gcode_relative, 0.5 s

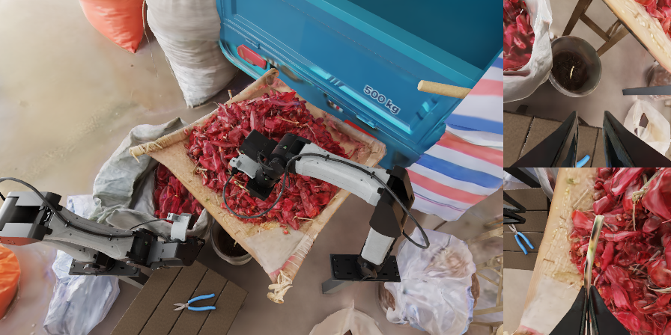R 176 -45 638, -3 32 -95, 88 -44 -18, 5. L 63 123 503, 45 -46 -76, -19 -89 42, 26. Camera -193 -25 1428, 50 -1 -87, 2 -100 3

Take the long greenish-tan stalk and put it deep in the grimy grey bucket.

T1 G91 G1 X-4.0 Y16.9 Z2.1 A6.6 B5.9 C-9.7 S0.0
T2 G91 G1 X32.3 Y-0.9 Z42.3 A-7.3 B11.4 C-0.9 S32.5
